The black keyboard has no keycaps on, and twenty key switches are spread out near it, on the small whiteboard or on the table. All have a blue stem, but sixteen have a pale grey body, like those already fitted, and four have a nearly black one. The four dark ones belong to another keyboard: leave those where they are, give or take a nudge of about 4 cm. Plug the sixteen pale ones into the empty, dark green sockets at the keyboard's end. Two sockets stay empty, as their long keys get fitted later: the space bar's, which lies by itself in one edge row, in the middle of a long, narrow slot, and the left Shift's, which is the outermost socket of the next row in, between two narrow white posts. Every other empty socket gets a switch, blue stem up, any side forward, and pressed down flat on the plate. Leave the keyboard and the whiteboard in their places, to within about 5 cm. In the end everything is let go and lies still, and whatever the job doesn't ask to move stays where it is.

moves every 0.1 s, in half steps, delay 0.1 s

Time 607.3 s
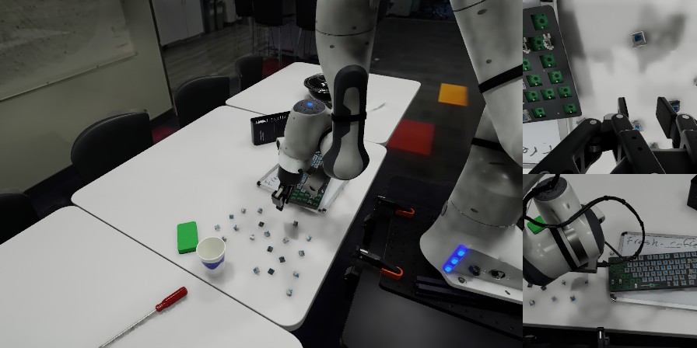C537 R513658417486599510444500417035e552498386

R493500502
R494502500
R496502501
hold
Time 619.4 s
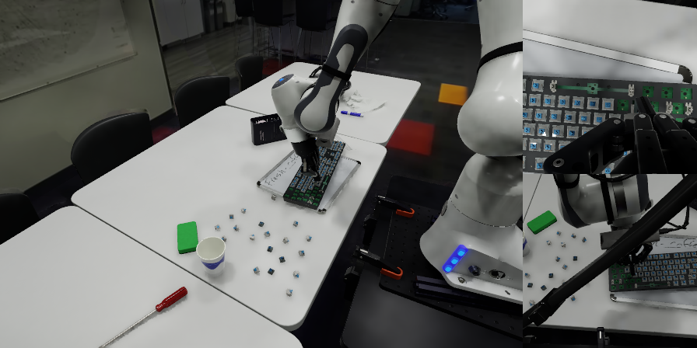C537 R545654442538592493462508408002e577496408

R505520516503508490498
R503520518504506493498
R501520517504506493498
R499518516504506495498
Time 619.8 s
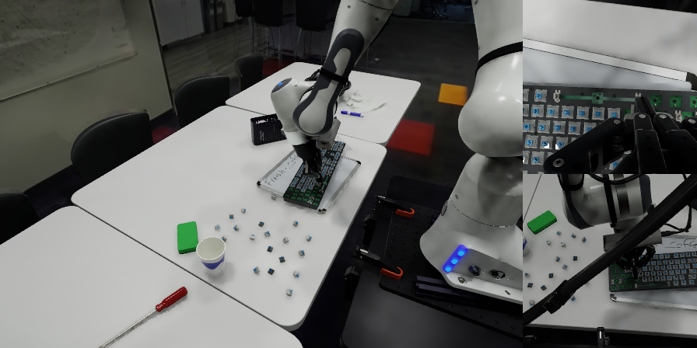C537 R547656443541591492461509408002e576498409

R497518516503504497498
R495516515505504497498
R496514513505504497498
R493510515505504497498
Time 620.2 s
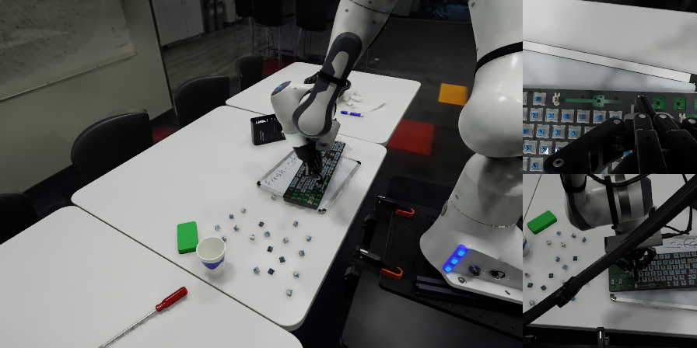C537 R548658443542590491461509409002e575500410

R493508515505502497498
R493506515504502499498
R493504515505502497498
R494504513
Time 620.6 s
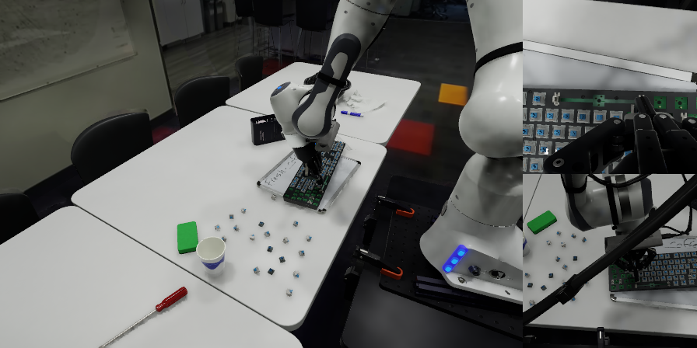C537 R547658443542590491460510409002e574500410

R495504509
R499504504
hold
hold
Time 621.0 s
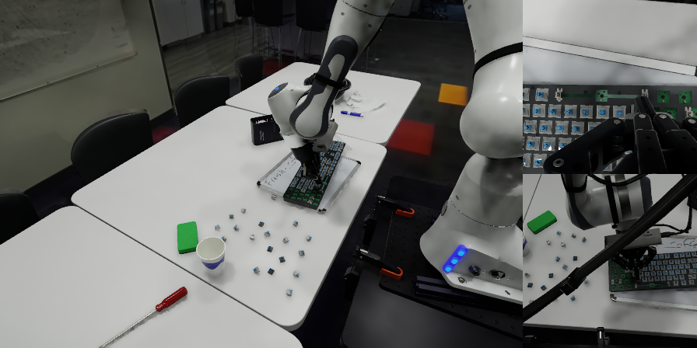C537 R546659444543590492459511409002e573501411

hold
hold
hold
hold
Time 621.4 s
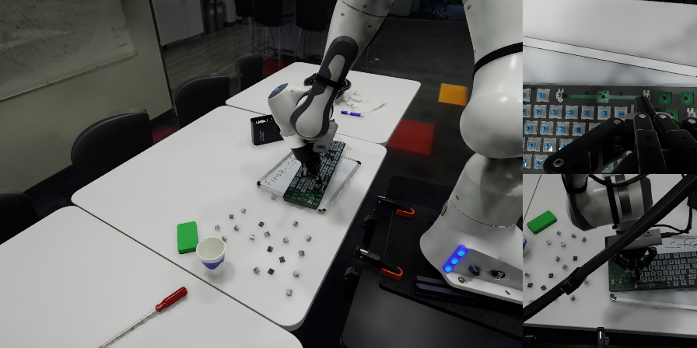C537 R547659445543590493460512409002e573502411

R499500502
R499502504
R499504504
R499506504
R499510502
R499512502
R499512502
R497512501
R497512501
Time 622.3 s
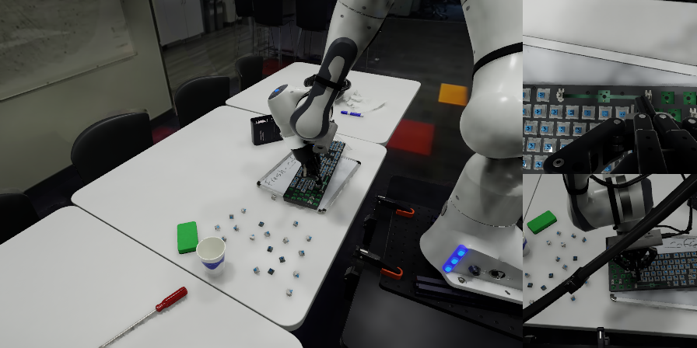C537 R547660445543590493460512409002e573502411

R497512501
R497510501
R497510501
R496508501
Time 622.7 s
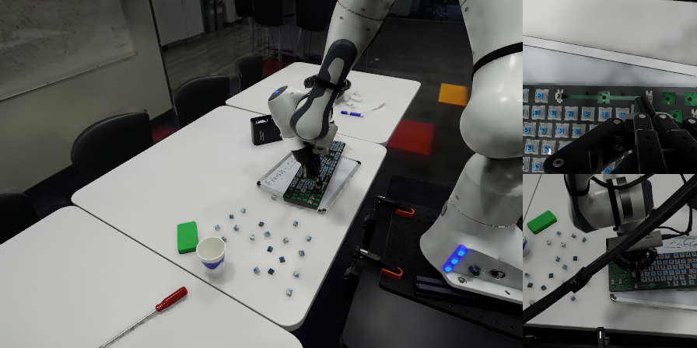C537 R547661445543590492460512409002e573503412

R496506501
R496506501
R496504501
R496504501
R496504501
R496504501
R496504501
R496504501
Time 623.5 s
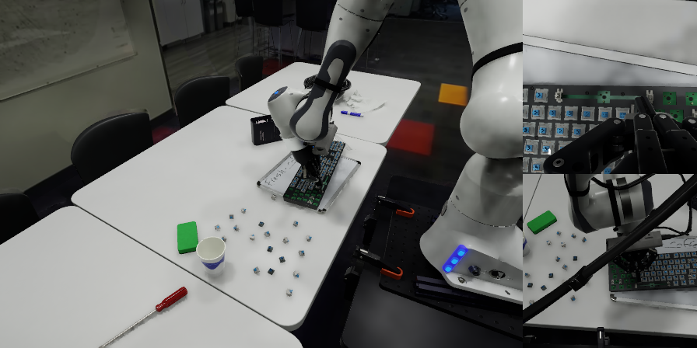C537 R547661445543590493460512409002e572503412

R496504499
R492502498
R487502494
R485502493
R483502493
R488502492
R492500493
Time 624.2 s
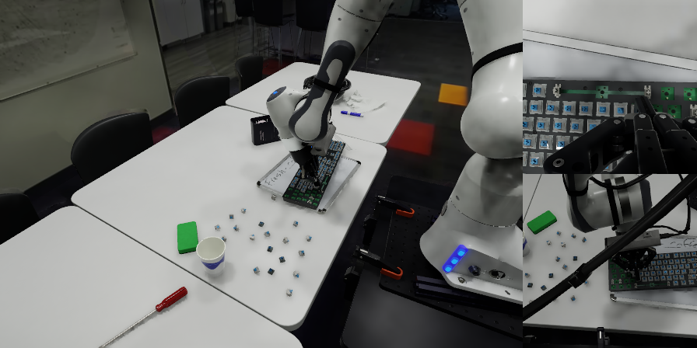C537 R545661445543590493460512409002e572504412

R494500494
R495500494
R499500496
R501500498
R503502499
R504502499
R504502499
R504502499
R504502499
R504502499
R504502499
R504502499
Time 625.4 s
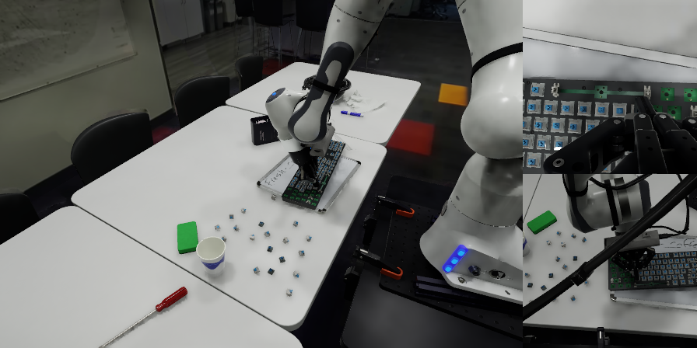C537 R545662445543590493460512409002e572504412

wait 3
R505502497499500504498
R506502494
R509502490497500510498
R512504487494500513498
R514504488493500517498
R515504486490500518498
R513504485490498518498
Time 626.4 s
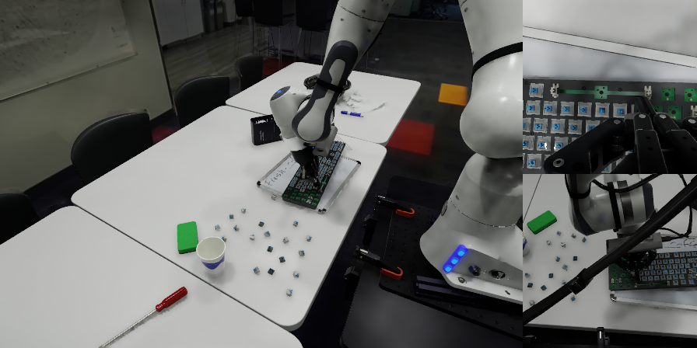C537 R546662445537592492459509409002e574503412

R511504485490498518498
R509504484491498516498
R507504485492498512498
R507504485493498508498
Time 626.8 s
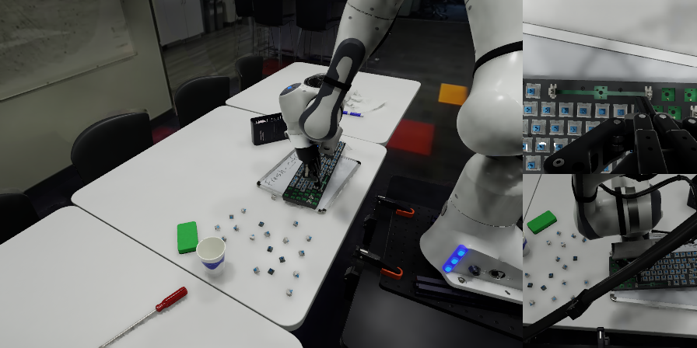C537 R546663446531595490459504409002e577502413

R505504483494500506498
R505502483494500505498
R505502483494500505498
R505502483495498503498
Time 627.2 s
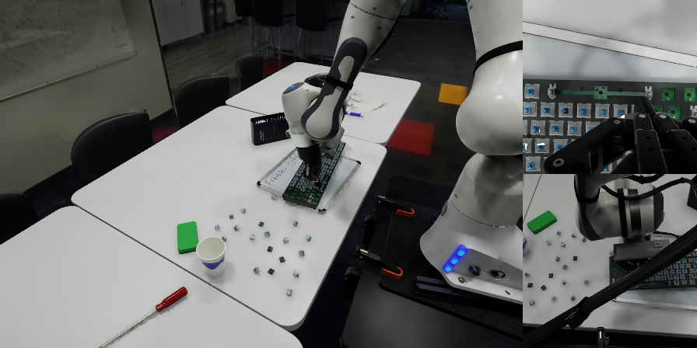C537 R546663446529595490459503409002e578502414

R505502483495498503498
R505502483495498503498
R505502483495498503498
R503498490495498503514
R503494497495498503509
R504476495495498503508
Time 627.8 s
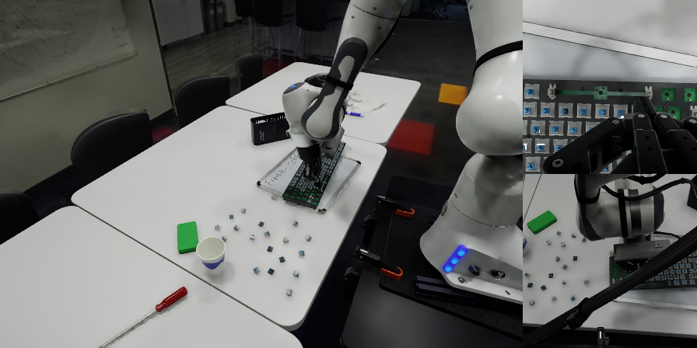C537 R547663446529595489459503409013e579502414

R500456494
R490436484496498505500
R485418474500496506500
R477422447501492511523
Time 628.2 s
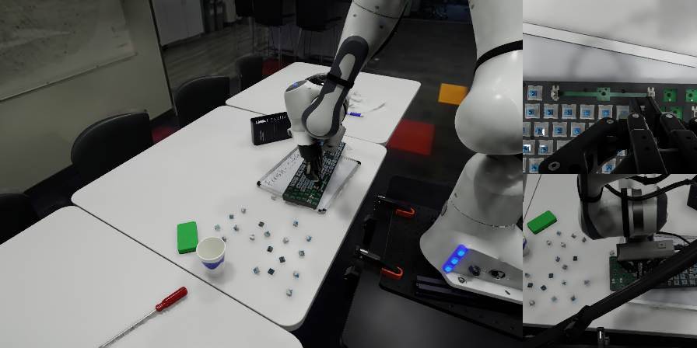C537 R546660446527596489458501409012e580500413

R471432420503490516523
R464450401505490518520
R463462392505490518511
R468468402505492516500
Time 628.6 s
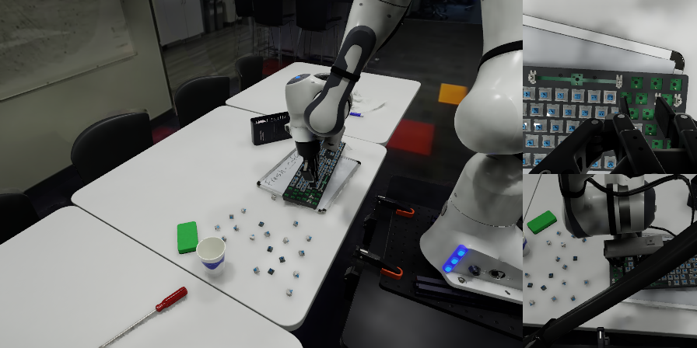C537 R540656437519598491462498407035e581495408

R467478406508492515500
R466486409510492514500
R470490417511492512500
R471502420511492512500
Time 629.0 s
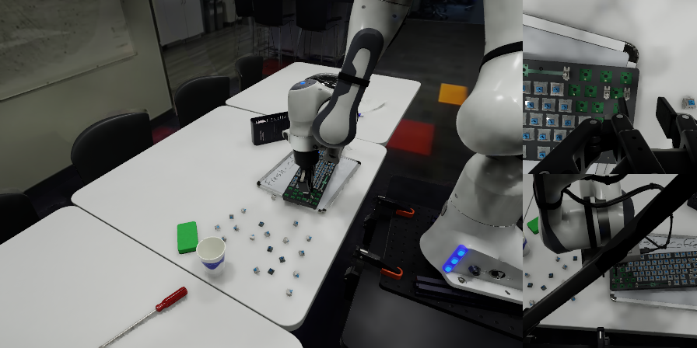C537 R533657424510599493465497406035e578493405

R470510423510492514500
R479510441509494511500
R481518446507494511500
R483522455506496508500
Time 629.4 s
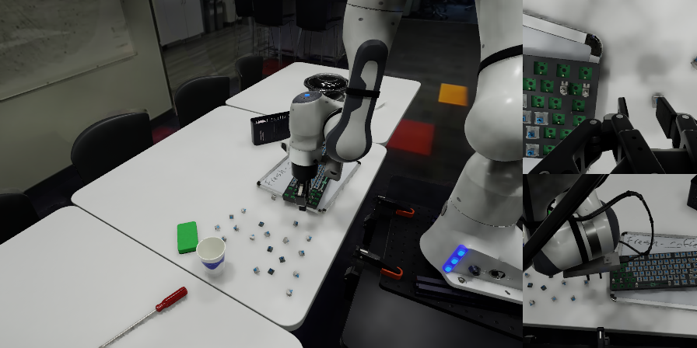C537 R529660415504600497468499405035e570495402

R484520464505496506500
R485520468505496506500
R484518476505496506500
R488514486503496503500
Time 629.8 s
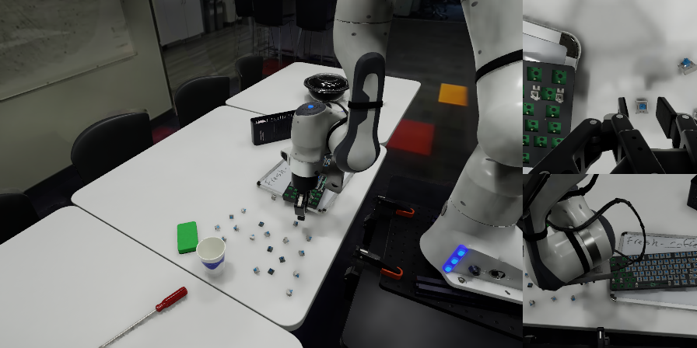C537 R528664410501600499469499405035e562498399

R488514492
R489514496
R489514501
R490514499
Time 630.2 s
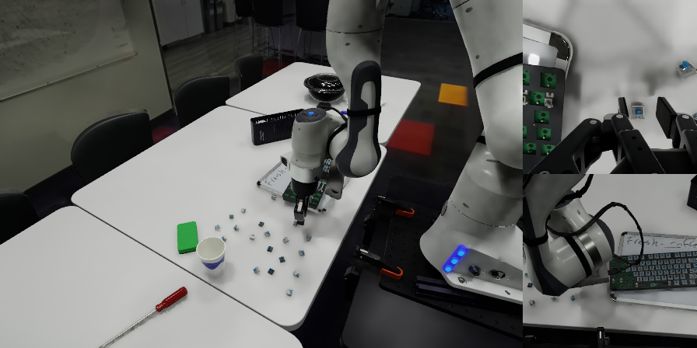C537 R528667409501600499469499405035e558501398

R490512497
R489510496
R489506496
R489500496
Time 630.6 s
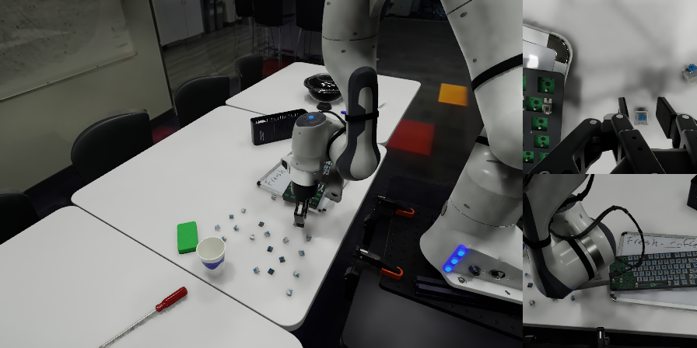C537 R528669409501600499469499405035e555503398

R489496496
R490494497
R490492497
R490492497
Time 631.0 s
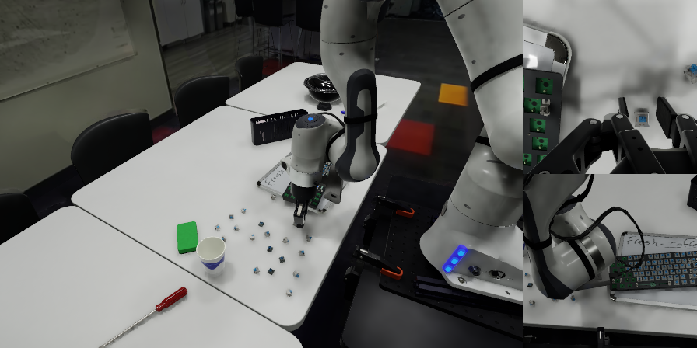C537 R528670409501600499470499405035e555504398

R490492497
R494492498
R496494499
R500494500
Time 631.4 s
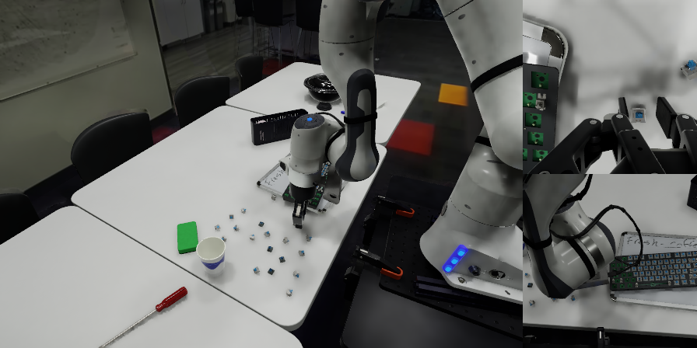C537 R527670409501600499471499404035e554504397

R501494503
R501494503
R502494501
R503496499
R505498497
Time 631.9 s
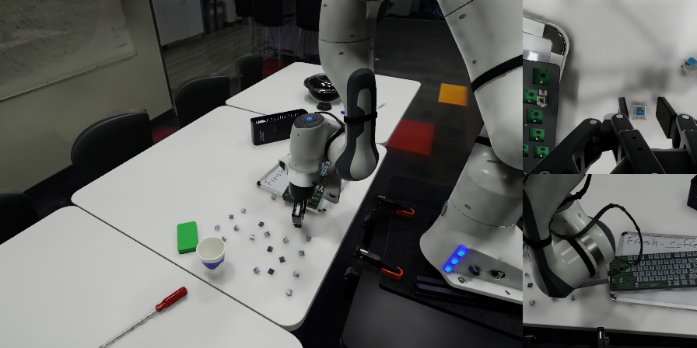C537 R526669409500600500471500404035e554503397

R505498497
R505498497
R505498497
R505498497
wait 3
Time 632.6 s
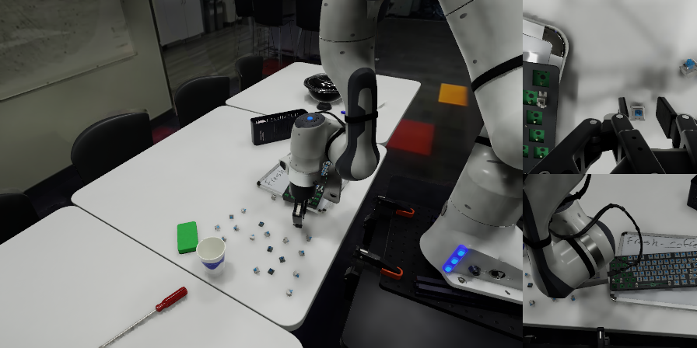C537 R527669409500600500471500404035e554503397

hold
hold
R499504502500500500472
R499504502500500500472
R499504502500500500475
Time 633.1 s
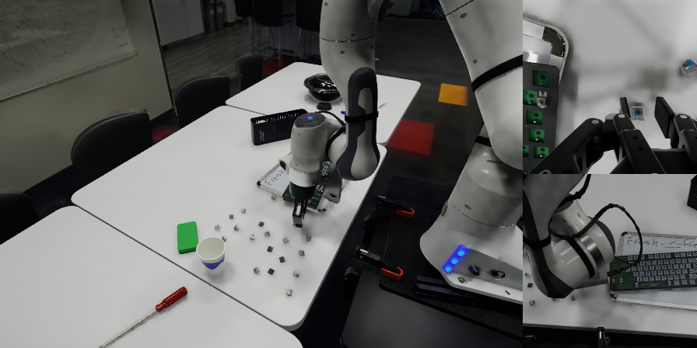C537 R527669409500600500470500404022e555503397

R499504502500500500485
R499504502500500500494
R499504502
hold
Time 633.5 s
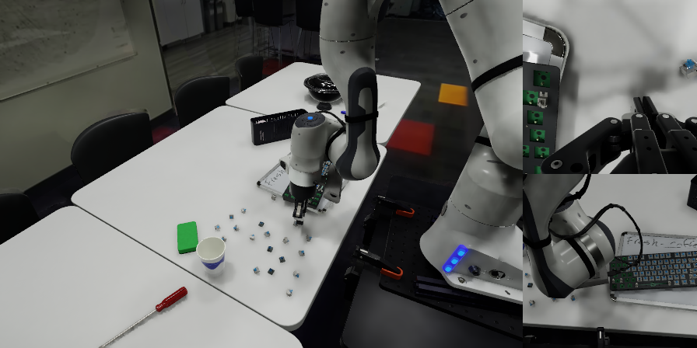C537 R527669409501600500470500404007e554503397

hold
hold
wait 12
R499498497500500500494
R499498497500500500494
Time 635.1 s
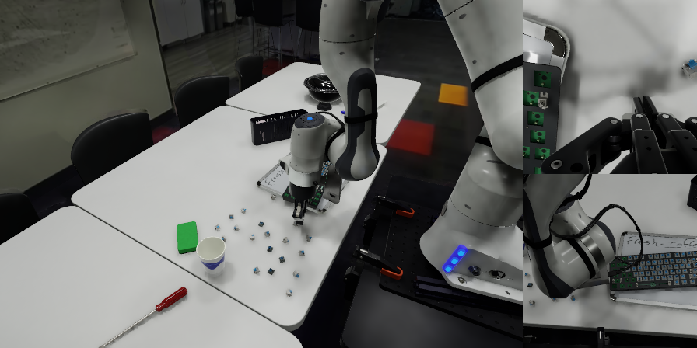C537 R527669409501600500470500404005e554503397

R501498498500500500495
R501498498
R501498498
R501498498
R499458497
R501418498
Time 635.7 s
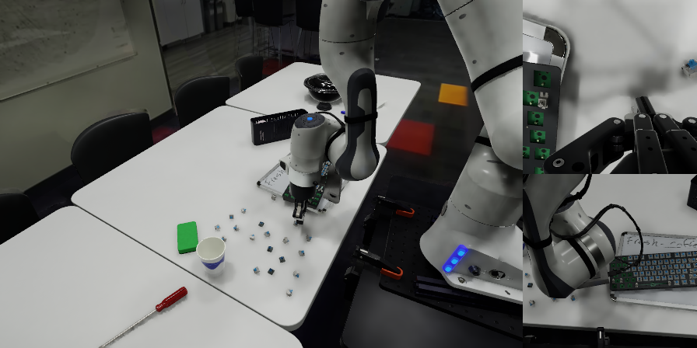C537 R526669409500600500470500404002e557501398

R506394508500502494498
R519380521500504487498
R539402542496508474498
R550430554493508462498
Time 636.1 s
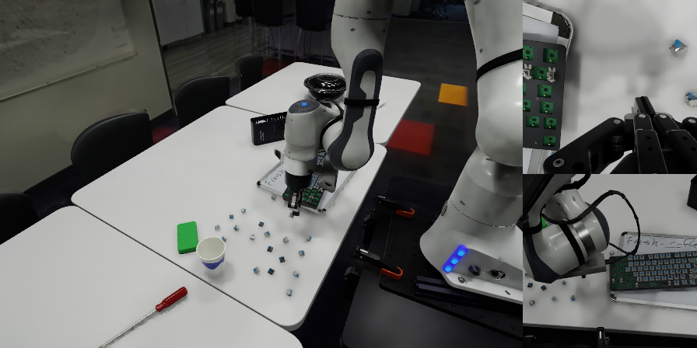C537 R524657412504600499468500405002e567494399

R555460566491510455498
R548478574489510455498
R530490558490508465498
R525498560489508467498
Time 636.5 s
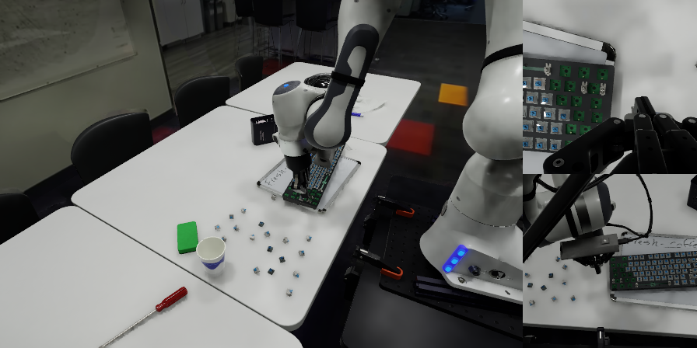C537 R532652423525597496464506407002e574491400

R527504561488508465498
R522506551489508469498
R519512554489508469498
R518516550489508469498
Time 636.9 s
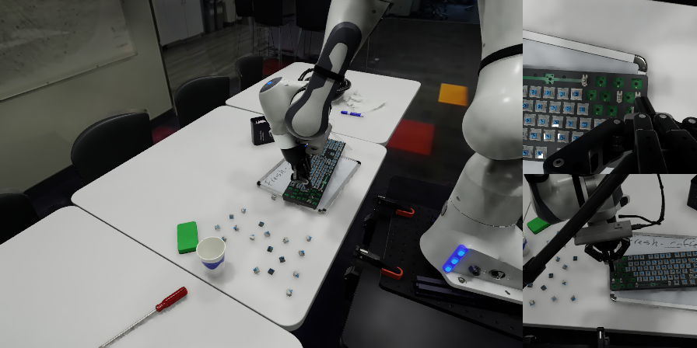C537 R536651432539592493462509408002e572495403

R516516543490508472498
R510520535491508476498
R506520527492506479498
R506518521493504483498
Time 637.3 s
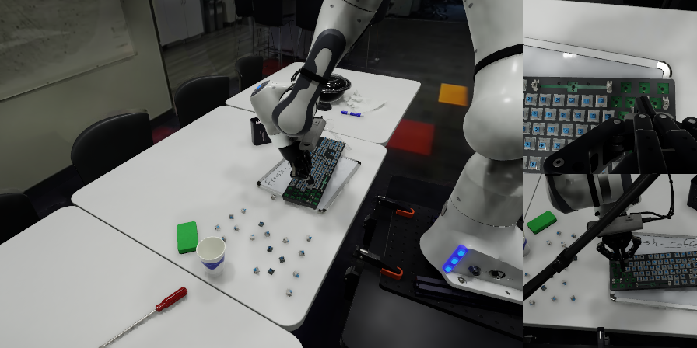C537 R539654438549586490460512409002e569501407

R503514516492504485498
R503512511493504487498
R503512509493504489498
R502514507495504490498
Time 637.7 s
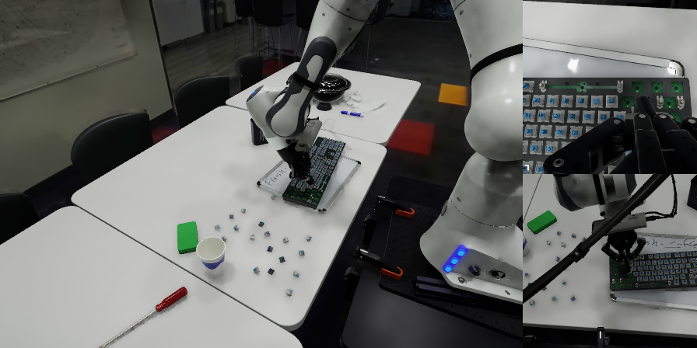C537 R539656441553584489460513409002e566505409

R501510503494502492498
R501508498494502494498
R501506496495502494498
R501502496495502496498
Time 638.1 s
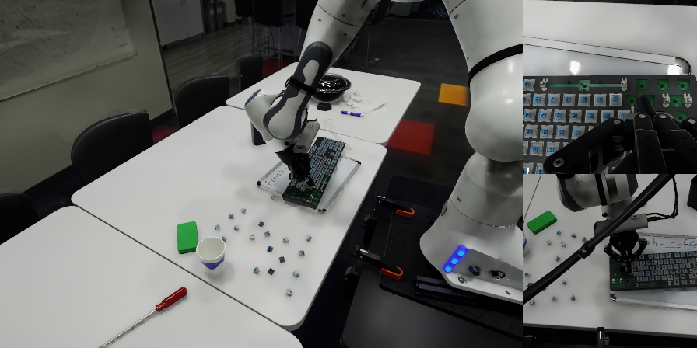C537 R539658442555583488460514410002e565507411

R501500496495502496498
R501498496495502496498
R501496496495502496498
R502496494495502496498
R502496494495502496498
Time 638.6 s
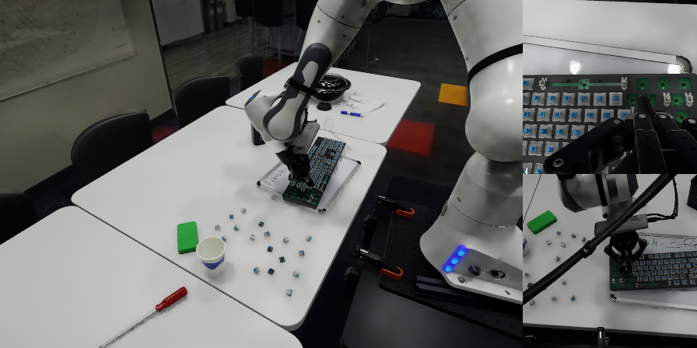C537 R539658442555583488459513410002e565508411

R501496496
hold
hold
hold
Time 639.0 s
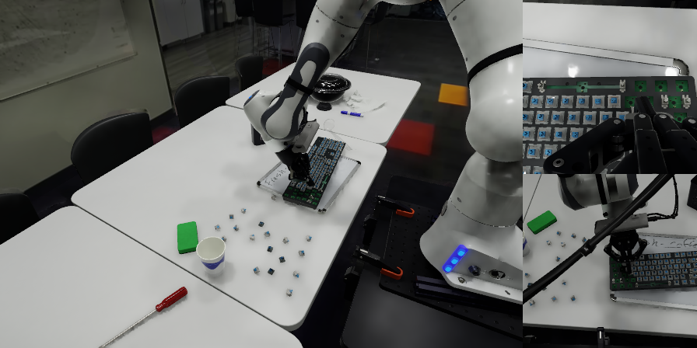C537 R539658441556582486459512410002e564508411

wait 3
R500502500
R497506501
R497508501
R497510501
R497510501
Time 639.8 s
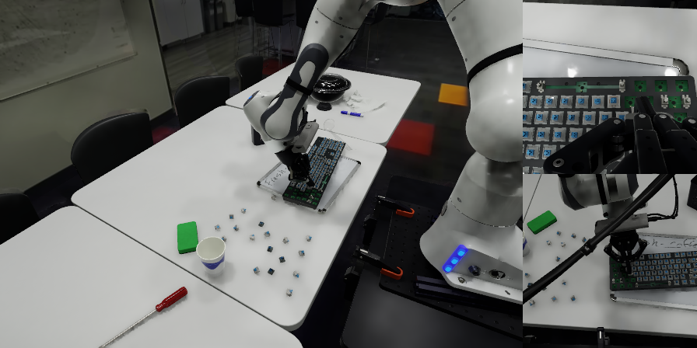C537 R540659441556581485459512410002e564509411

R497510501
R497510501
R497510501
R497510501
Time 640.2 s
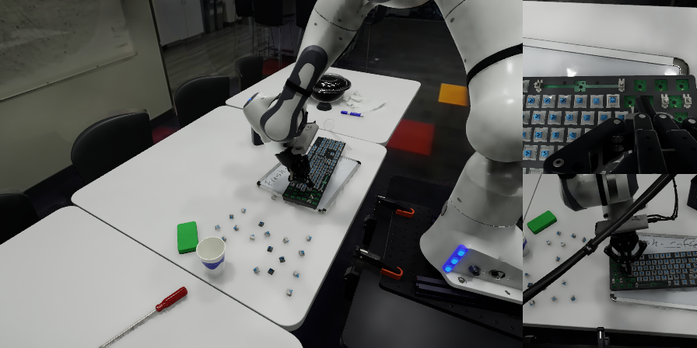C537 R540660441556581485459512410002e564510411

R497510501
R497510503
R497508503
R497508503
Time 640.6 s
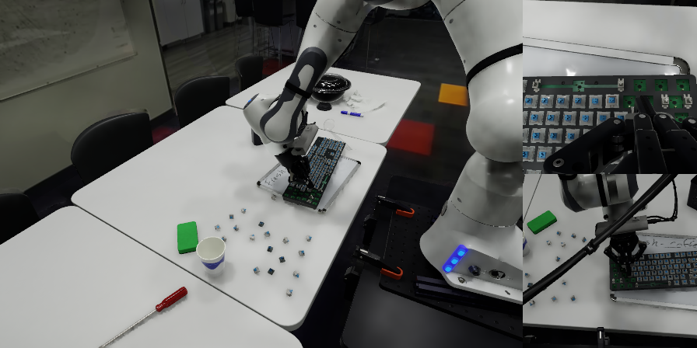C537 R540661441557581485459512410002e563511412

R497506503
R497504503
R497504503
R497504503
R497504503
R497504503
R497504501
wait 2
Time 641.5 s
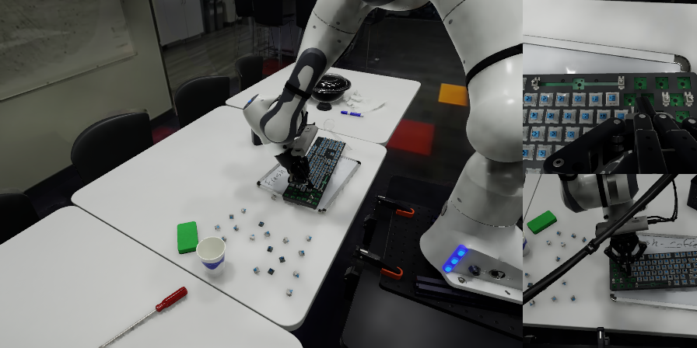C537 R539661441556581485459512410002e563511412

hold
R496502499
R491502495
R487502494
R485502493
R487502494
R491502495
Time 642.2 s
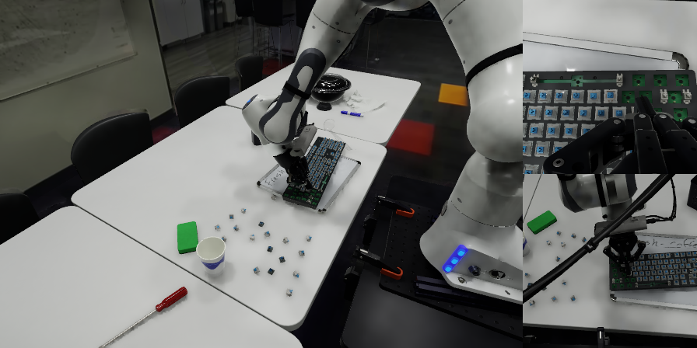C537 R538661441556582486459512409002e563511411

R495502496
R497502497
R498502499
R500504500
R502504501
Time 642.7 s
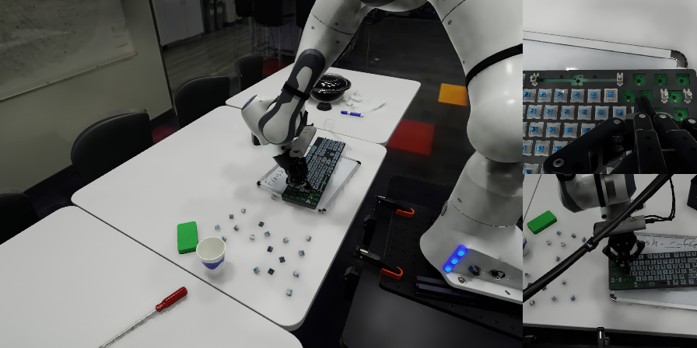C537 R538661441556582486459512410002e562511411

R504504501
R504504501
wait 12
R505502497
R508500494499500502498
R511502491498500508498
R514502488496500511498
R516502488495500515498
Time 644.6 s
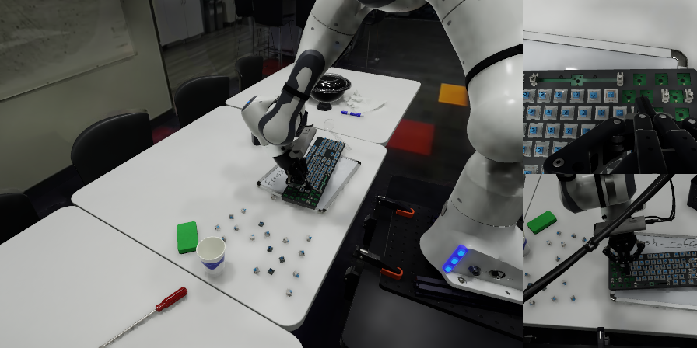C537 R538662441555582486459512410002e563511412

R519502487492500518498
R517502486490498520498
R516504488490498520498
R512502487490498518498
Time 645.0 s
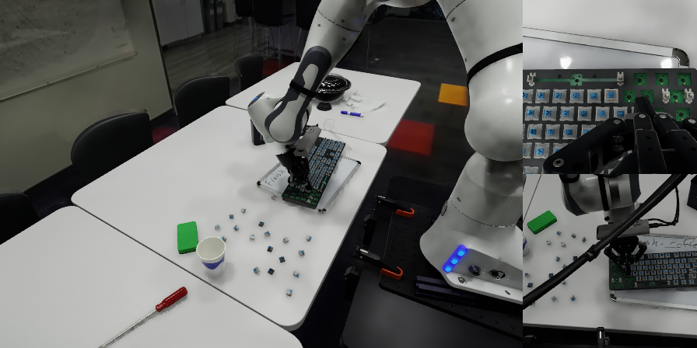C537 R539662441549586484458508410002e566509412

R511502487491498516498
R509502486492498512498
R507502485493498508498
R507502485494500506498
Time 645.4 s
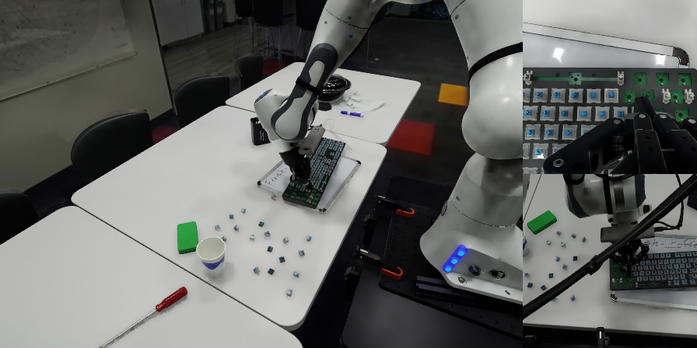C537 R539662441545588484458505409002e568508413

R507502485494500505498
R507502485494500505498
R507502485494500505498
R507502485494500505498
R507502485494500505498
R505498491494500505514
R503494497494500505509
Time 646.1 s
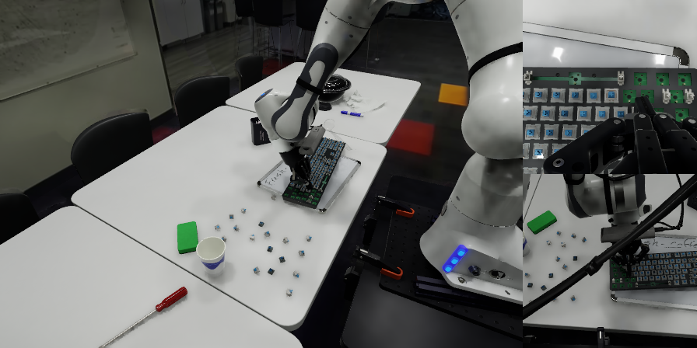C537 R539662441545588484458505409004e569508413

R504476495494500505508
R502458492494498505500
R490438486498500508500
R479422479501504509500
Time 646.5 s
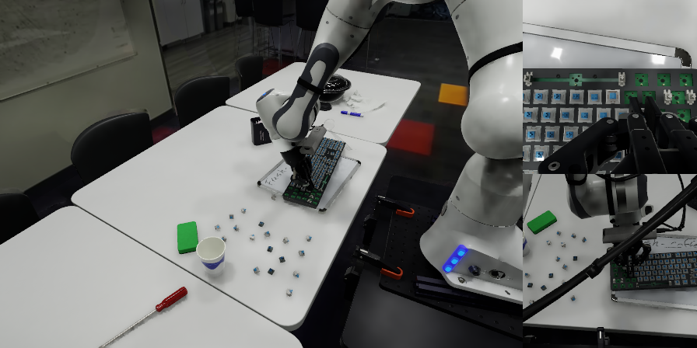C537 R539662442544588483457504410012e569507413

R455424463508508515522
R435434448513512519522
R443450447512514516520
R439462441512514514511
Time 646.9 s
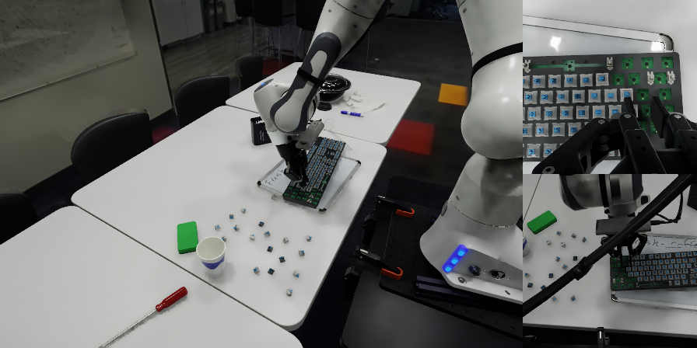C537 R531656440537592486453506412032e570503410

R433468439512514514500
R423472438514516515500
R443472448509512511500
R442470450509512511500
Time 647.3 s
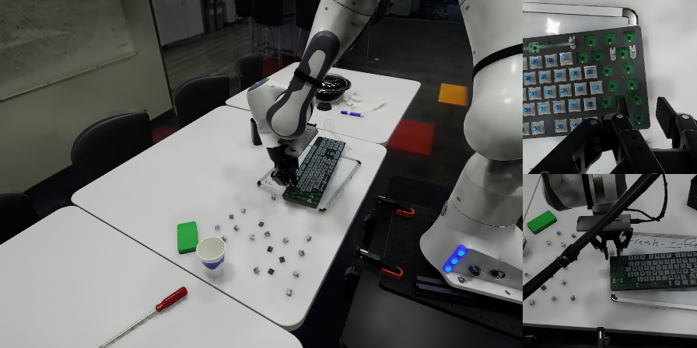C537 R520656434530595491447508416034e567501406

R436470450510514514500
R426470447514516517500
R445470453509512511500
R444472451509512511500
